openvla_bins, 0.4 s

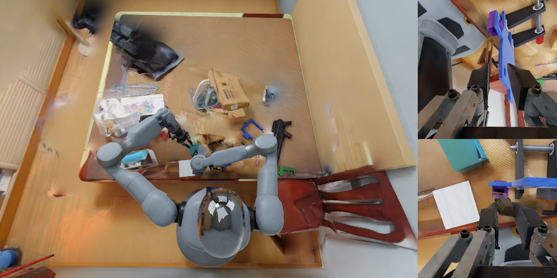R -45 146 1213, 2 7 100, 99 16 -3, 20. L -121 52 1190, 45 61 65, 57 -76 32, 24. Camera 1454, 1 -32 -95

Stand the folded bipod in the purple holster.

130 130 135 127 129 129 0 128 128 128 128 128 128 65
